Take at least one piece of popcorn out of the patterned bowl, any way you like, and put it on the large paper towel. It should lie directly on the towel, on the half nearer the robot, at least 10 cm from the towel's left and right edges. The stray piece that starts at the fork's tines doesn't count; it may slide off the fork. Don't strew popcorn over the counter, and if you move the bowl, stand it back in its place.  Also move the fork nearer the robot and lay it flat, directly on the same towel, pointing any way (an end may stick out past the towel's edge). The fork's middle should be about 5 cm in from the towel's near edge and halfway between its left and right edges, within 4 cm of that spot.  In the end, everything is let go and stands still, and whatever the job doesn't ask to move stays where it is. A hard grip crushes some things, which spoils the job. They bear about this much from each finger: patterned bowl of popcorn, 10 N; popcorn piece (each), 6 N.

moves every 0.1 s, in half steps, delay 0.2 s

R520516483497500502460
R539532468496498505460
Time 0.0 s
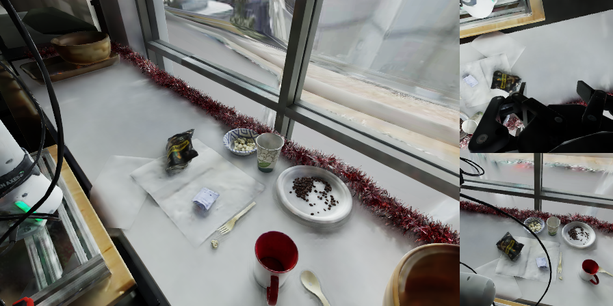C541 R420525438481598494449496586087e377453335

R558548454493498507460
R553542458495496506460
R555546454493496505468
R559546451493494505477
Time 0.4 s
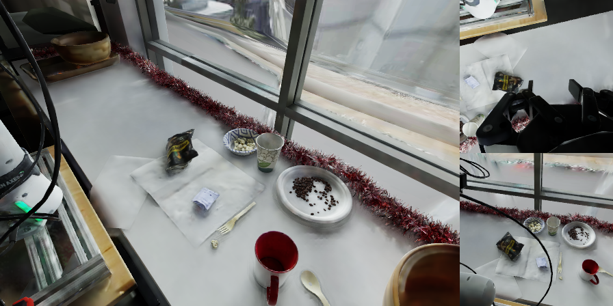C541 R424529434479597492449496586060e379453336

R564552445492494506487
R552540456493496505500
R554544455493496505500
R557546452493494505500
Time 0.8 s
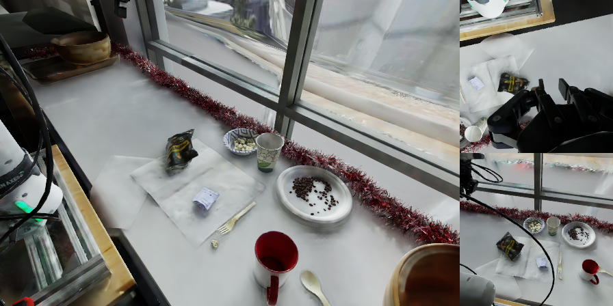C541 R432535428475596489448497586032e382453338

R564552445493494505500
R552540456495496503500
R554544455495496503500
R558546454493494505500
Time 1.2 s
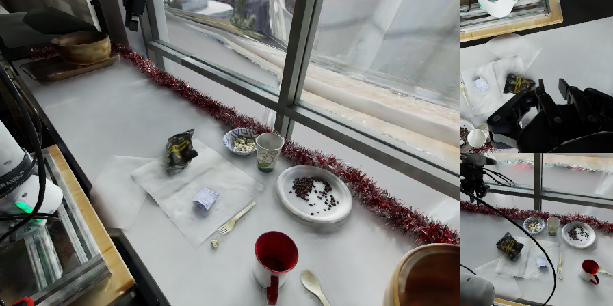C541 R439542422471595485448498585032e385453340

R565552447493494505500
R553542458495494503500
R556544458495494503500
R559546456493494505500
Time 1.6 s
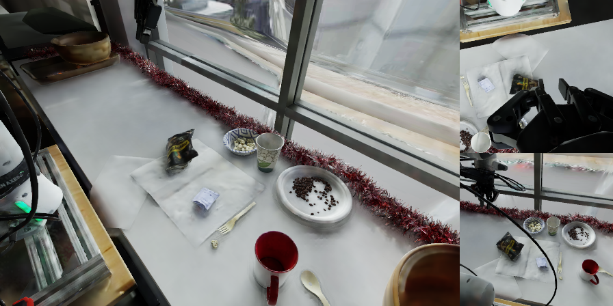C541 R447548416468593482447498585032e390453343

R568550450493494505500
R557538460495496503500
R560538460493496505500
R563540458493494505500
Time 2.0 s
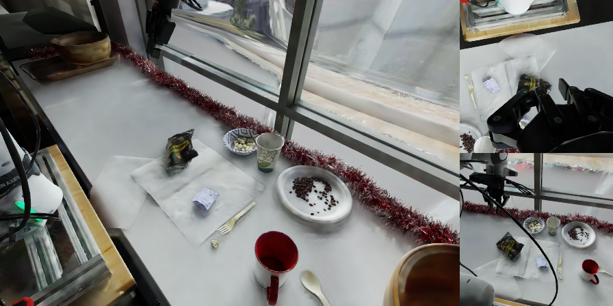C541 R454555409465591479446499584032e395454346

R571544452492494506500
R560536463493494505500
R563538461495494506500
R567542460495494506500
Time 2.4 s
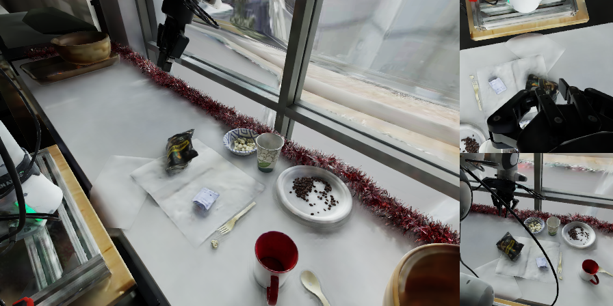C541 R461561403463589476445500584032e400455349

R573546454495494506500
R560536463493494505500
R563538461493494505500
R566540458493494505500
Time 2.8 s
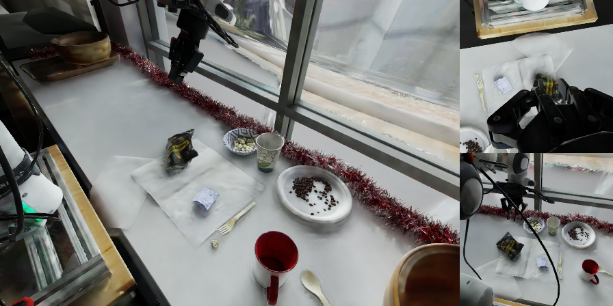C541 R469567397460587473444500583032e407458352

R573546451492494506500
R560536460493494505500
R562538459495494506500
R565540457493494507500
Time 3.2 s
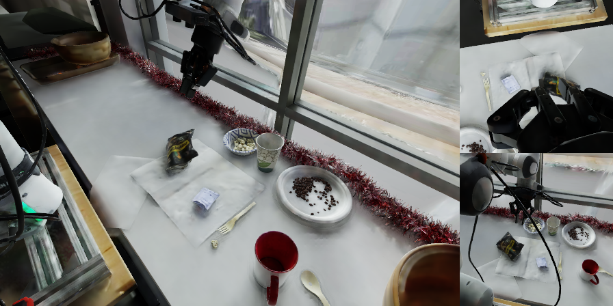C541 R476573391457585470443501582032e414461355

R573544451491494509500
R559534459493496507500
R560536457491496509500
R563536453491494509500
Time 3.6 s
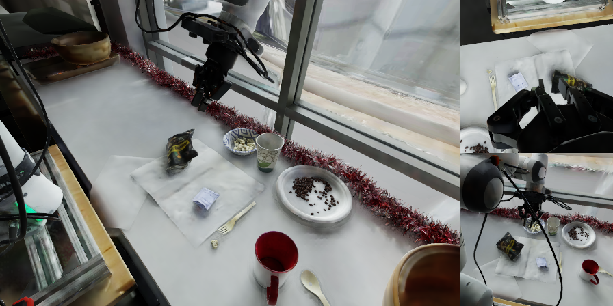C541 R484580386455583467442501582032e422465358

R568540447490494510500
R553530458491494509500
R557532455491494509500
R560534453491494511500
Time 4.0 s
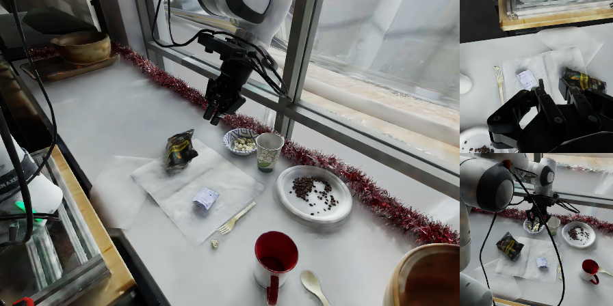C541 R492587380453581464441502581032e430471360

R568538447491494511500
R555530456491496509500
R558534454490496510500
R561536452491494511500
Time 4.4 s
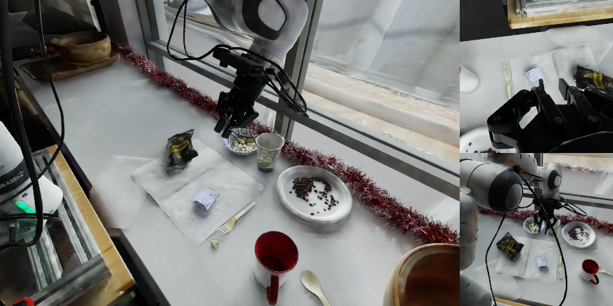C541 R500593374451578462440502580032e437478362

R569540449491494511500
R558532457491494509500
R558536454491496509500
R560538453490494510500
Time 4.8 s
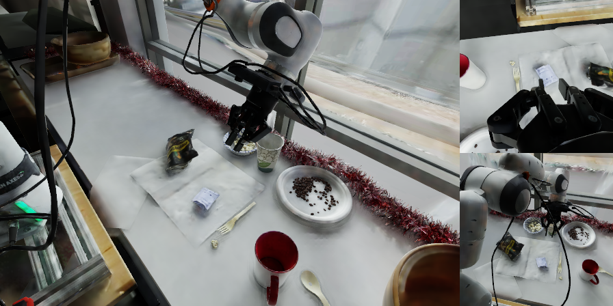C541 R507599368449575459439502580032e445487363

R568542447489494512500
R566554444489494512500
R560566443489494512500
R550562450491496511500
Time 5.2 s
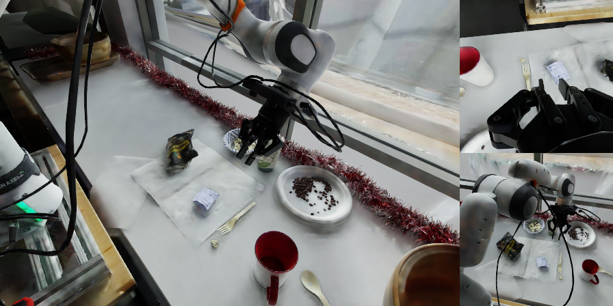C541 R514605361447572455438503579032e451497364

R535568456491496509500
R523566464493496507500
R514560468493494507500
R508550473495494506500
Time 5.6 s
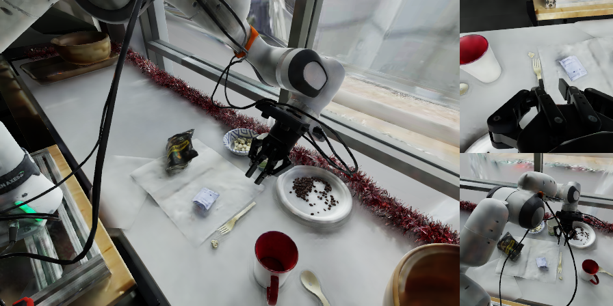C541 R520617355444568453438503578032e458511363

R503540476495496503500
R502530479497496502500
R503524480
R507520483
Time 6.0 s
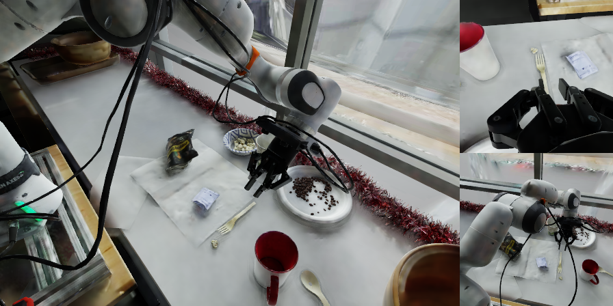C541 R519625352442565451437502578032e460518363

R507518483
R506518484497496500500
R506518484
R506518484
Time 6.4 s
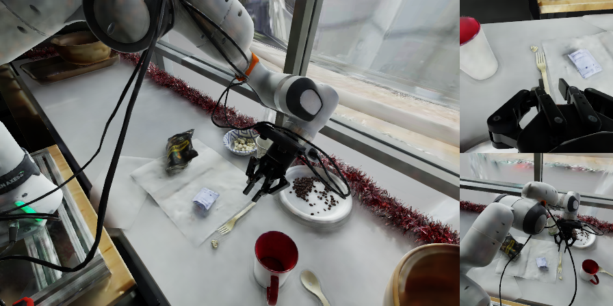C541 R518629351442565451437502577032e460520363

R507514485
R508508487
R509504489
R511500488
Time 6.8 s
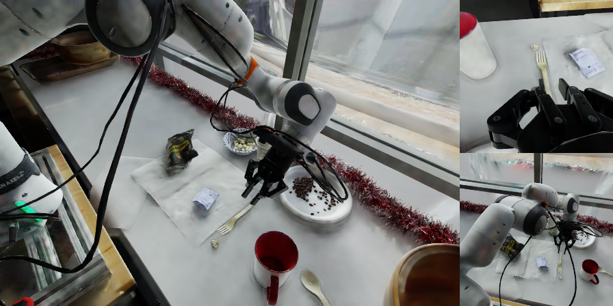C541 R518631350442564450436502577032e461521363

R511500488
R511500488
R508500490
R505500494
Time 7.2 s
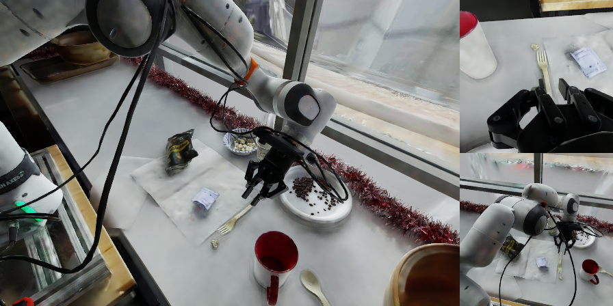C541 R518631350442564450436503577032e461522363

hold
hold
hold
hold
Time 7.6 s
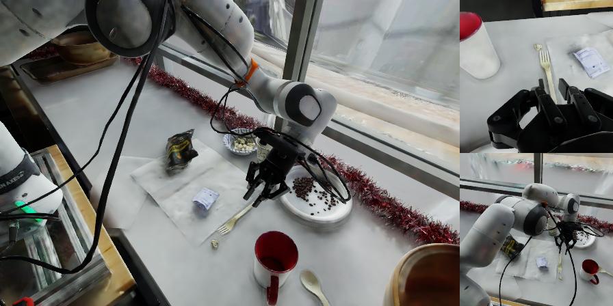C541 R519631349443564449436504577032e461522362

R487514492
R477526485500498500500
R476524483
R468524479
R466520480500498503500
R467516481
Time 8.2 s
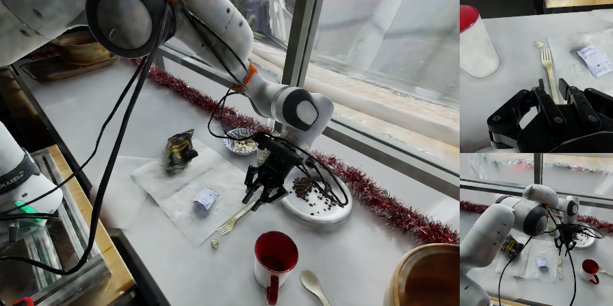C541 R518635347444565448435504576032e461522362

R472508488
R475504488
R478500489
R476500487
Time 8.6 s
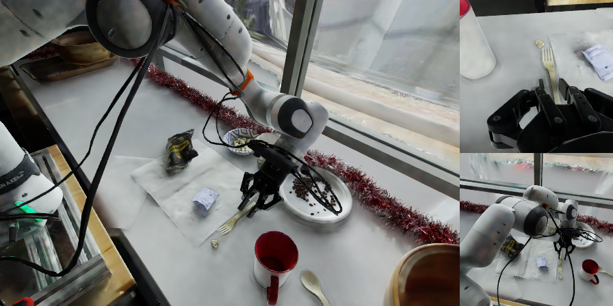C541 R515639345444564448434503575032e461522362

R475500488
R475500488
R473502490
R474502491
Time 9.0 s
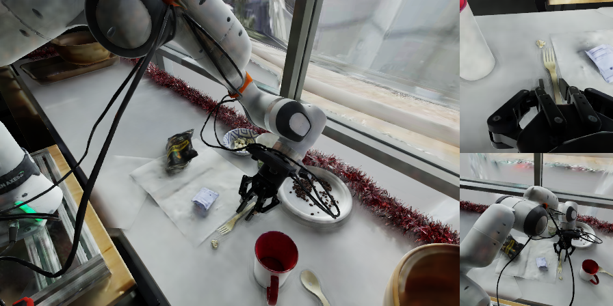C541 R514640344444564447434503575032e461522362

R477502492
R478502493
R479502495
R479502495
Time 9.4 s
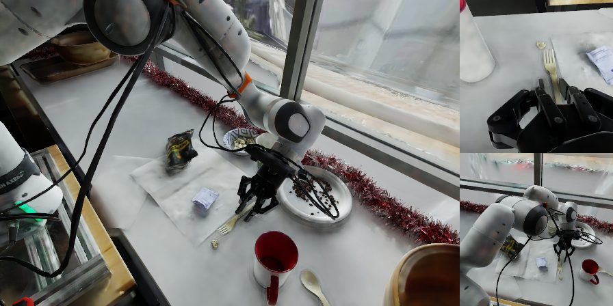C541 R513640343444564447434503575032e461521362

R480502497
R480502497
R480502497
R483502497
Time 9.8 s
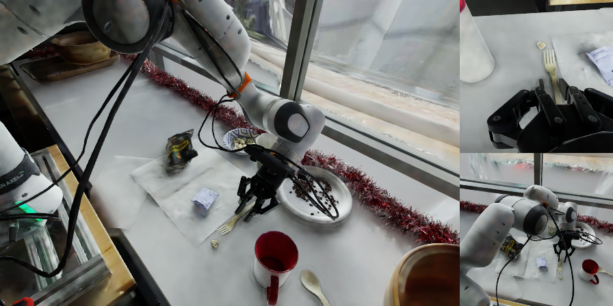C541 R513640343444564447434503575032e461520362

R486502500
R488502501
R492502503
R495502503
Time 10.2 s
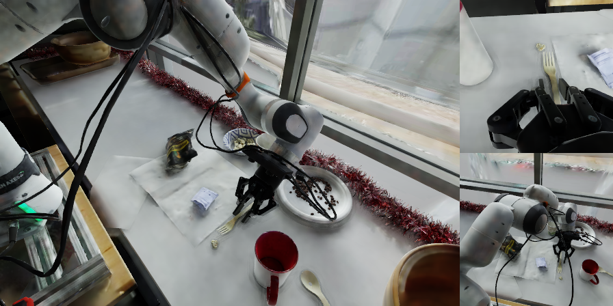C541 R511640342444564447433503575032e460519362

R498502504
R501502504
R501502504
R501502504
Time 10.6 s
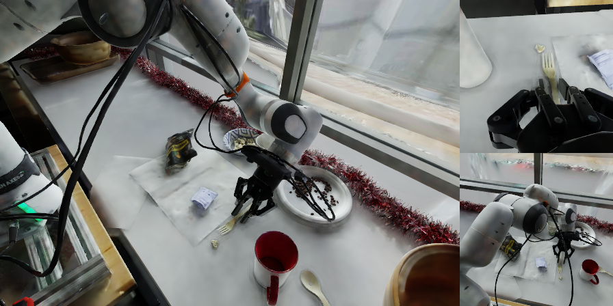C541 R511640342444564448434503575032e460518362

R501502504500500500468
R501502504500500500468
R501502504502500499471
R504502502500500500481
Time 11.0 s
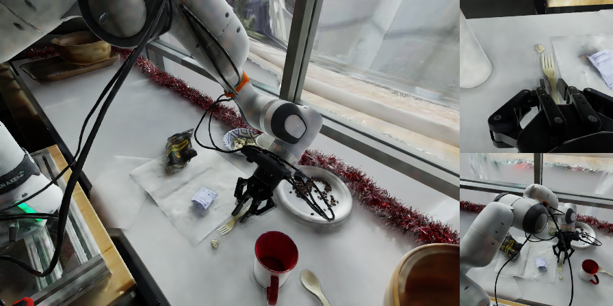C541 R510640342443564448434503575024e460518362

R504502499499500498489
R506502498499500498490
R506502498500500500490
R506502498
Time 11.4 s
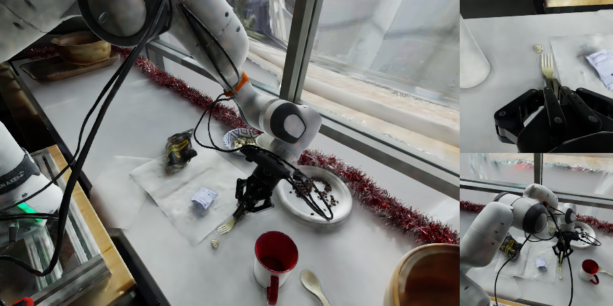C541 R510640342443564448434503575010e460518362

R506502498
R507502500
R507502500
R507502500
R507502500
R506502501
R506502501
R506502501
R506502501
R506502501
R504502499
R503502500
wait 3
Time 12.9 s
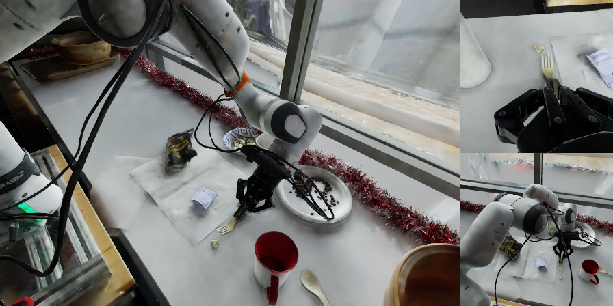C541 R511640342443564448434503575010e460517362

R498478511510492490490
R496454522519484482490
R492438540528474478490
R480422555533466477490
R462414568531462481490
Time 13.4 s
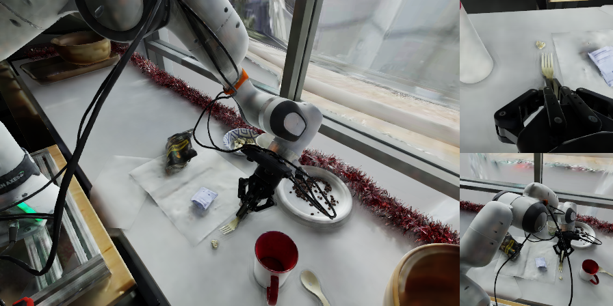C541 R513640344448569449432503573010e459514362

R451412573530458484490
R447416574530456486490
R447422574530454486490
R449426570529454489490
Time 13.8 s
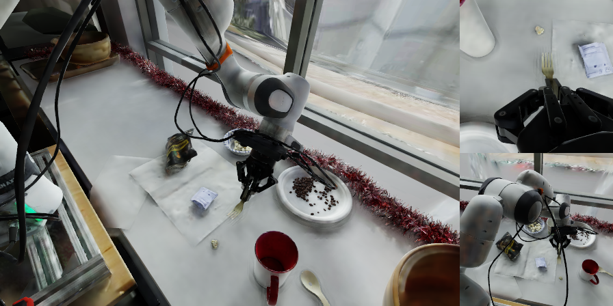C541 R515633355466582454421501561010e452497361

R451430569529454489490
R454436569529454492490
R457440572529454492490
R463446573528452495490
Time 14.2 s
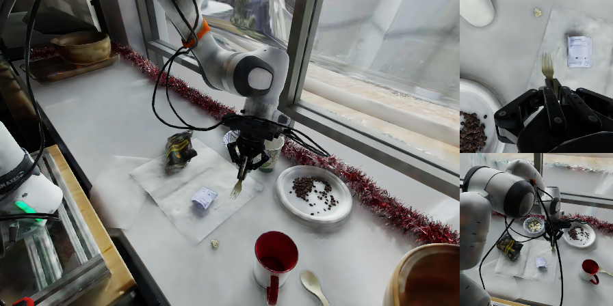C541 R513625369481591463409498542010e444485360

R466452573528452498490
R469456573528452498490
R470460575529454499490
R471460577529454499490
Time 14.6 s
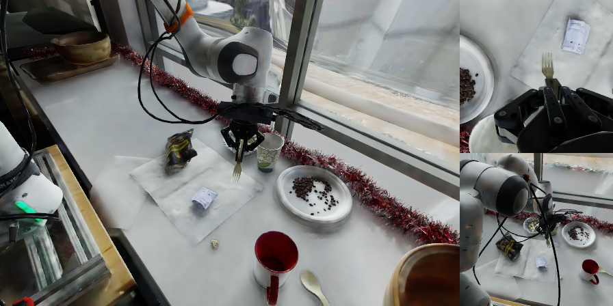C541 R512620382492596473402497520010e439478359

R469460578530454501490
R470462580530454501490
R471462577530454504490
R472466571528456505490
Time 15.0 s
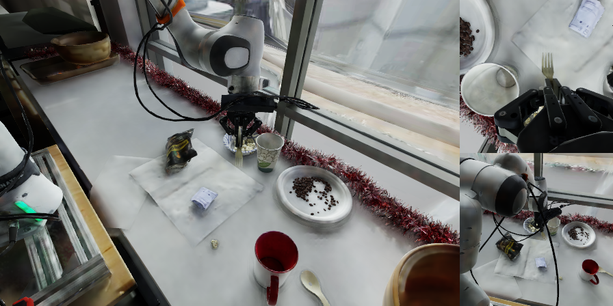C541 R512617396498599486400497496010e437476357

R476468566529454506490
R480474558527454508490
R486478554527454510490
R492484552525454512490
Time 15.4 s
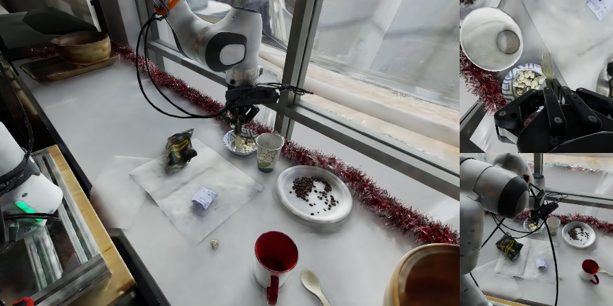C541 R511614409498600500404498473010e437475355

R495490552525454514490
R495498552524452517490
R494500553525452519490
R495508552523458518490
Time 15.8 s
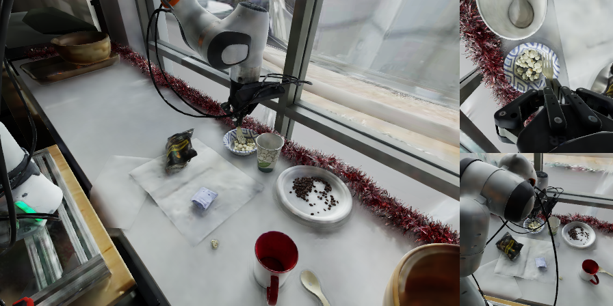C541 R512612416493599512412499452010e440477352

R495514548520464518490
R492514540516472516490
R489516532512480514490
R486514525508486511490
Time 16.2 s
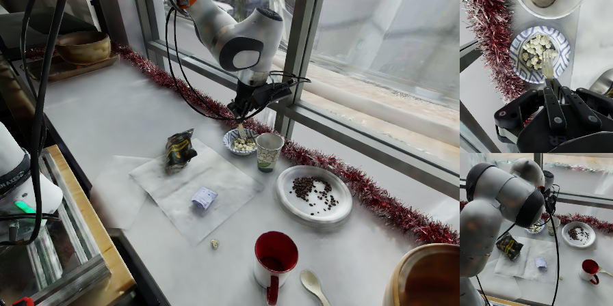C541 R513613423484597520423500436010e446483350

R485512520507488510490
R483510517505490511490
R482508515505490511490
R483508514505490511490
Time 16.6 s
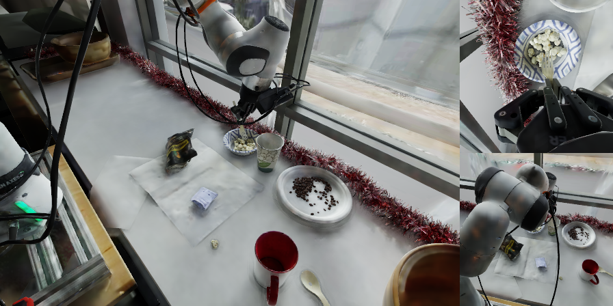C541 R514617426480595523427501432010e450488350

R483506514504490509490
R481500511503492508490
R479496508503494508490
R477492506502494506490
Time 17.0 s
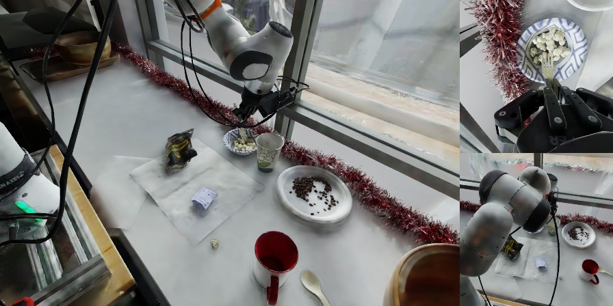C541 R515619427478594524428501430010e452491350

R476490504502494506490
R476490504502494506490
R477490502500496507490
R480490499501496504490
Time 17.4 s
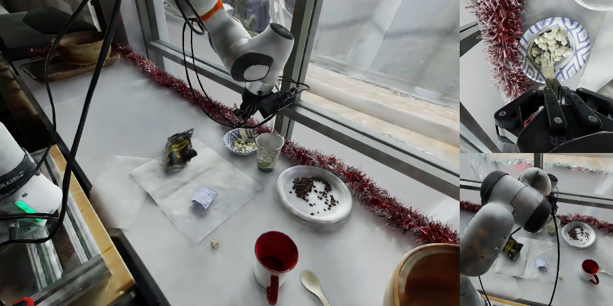C541 R515620428477594525429501430010e453492350

R487492499
R490492497
R494492495
R495494493
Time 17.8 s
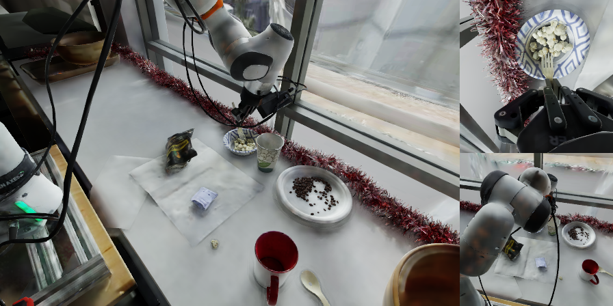C541 R513619429474593525430500429010e453492350

R497496495
R495498493
R497502495
R497502495
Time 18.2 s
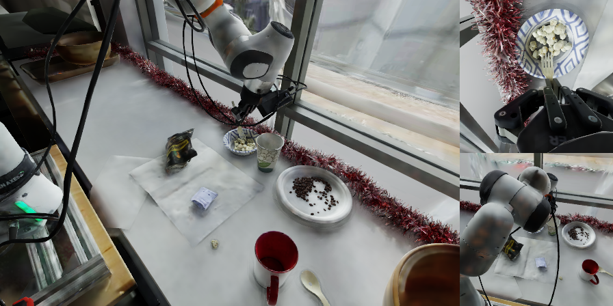C541 R513618429474593525430500428010e452491350

hold
hold
hold
R504502502
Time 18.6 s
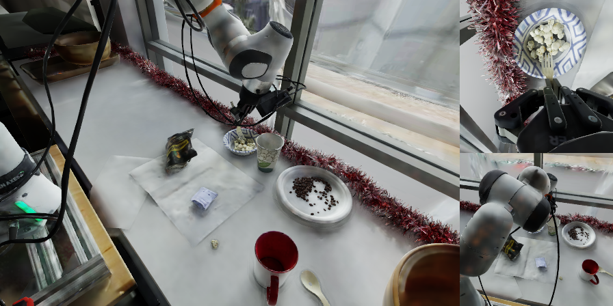C541 R512618428474593524430499428010e452491350

R504502502
R504502502
R504502502
R504502502
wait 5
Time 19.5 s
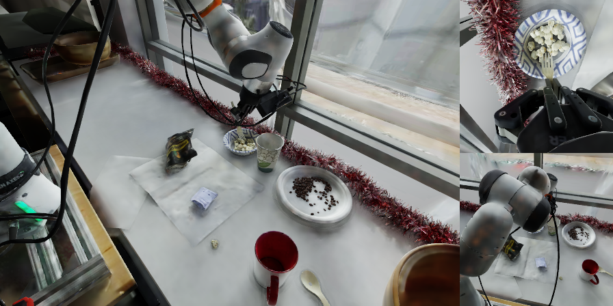C541 R512618428475594525430500428010e452491350

R501508494498492501490
R504516488498484501490
R505522487498484501490
R505528489498488501490
R505528494500492503490
R504526499498494501490
R505522504
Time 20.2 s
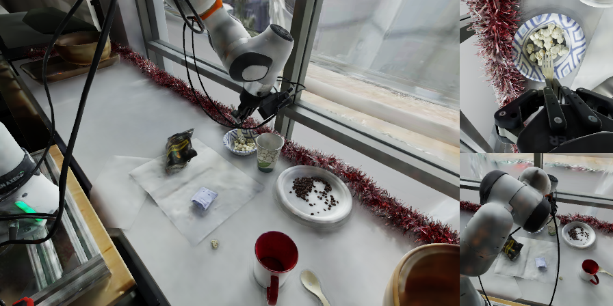C541 R512620426474594524433500426010e452491350

R505518507
R506518508
R507518510
R507522507
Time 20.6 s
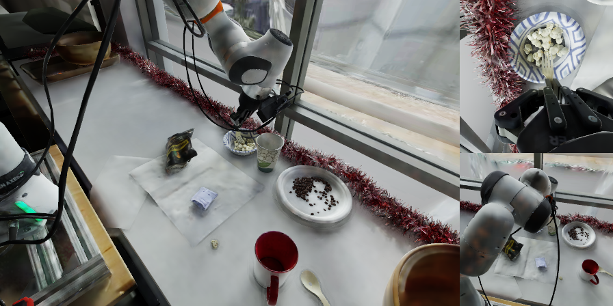C541 R511622426473593524434500425010e453492350

R509524506
R510520503
R511518502
R511514502
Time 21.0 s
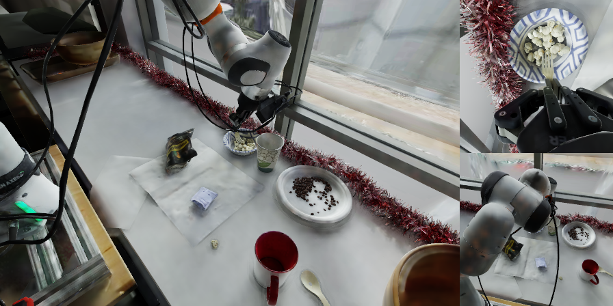C541 R511623427473593524434500425010e453493351

R511514502
R511514502
R511514502
R511514502
R507512500
R503510500
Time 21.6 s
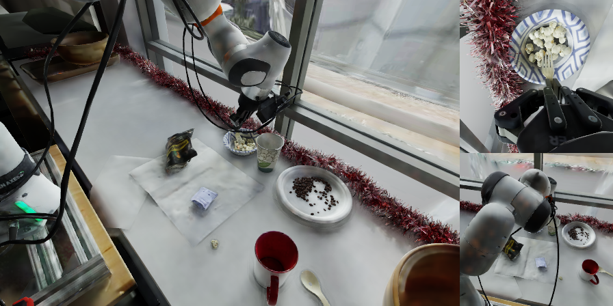C541 R511624427473594523435500424010e454494351

R499506498
hold
R500494500
R499494498
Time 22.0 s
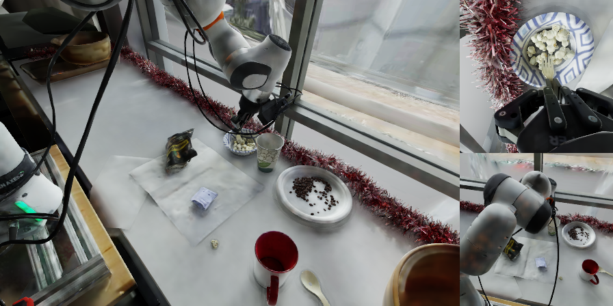C541 R512626428473594523435500424010e455495351

R499494498
R497502500494500495490
R497510502488500486490
R493512505486502483490
R492514503483502480490
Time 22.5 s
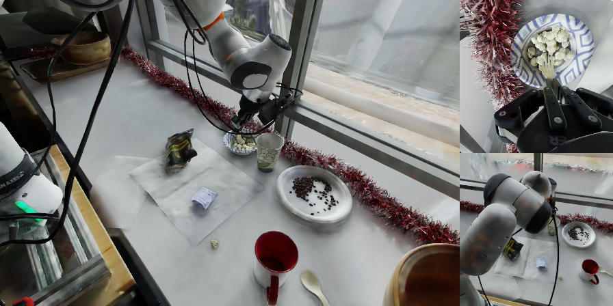C541 R512626427474594522435500424010e454495352

R490516497485502482490
R491516491486502483490
R494518487488502486490
R495518486490502490490
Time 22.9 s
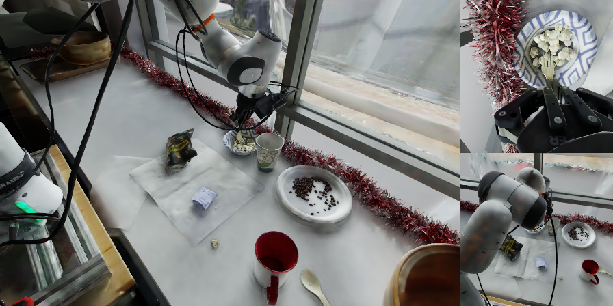C541 R512627430481597514434498424010e453494356

R497520482491502491490
R499520481493500493490
R501522477495500493490
R501520477
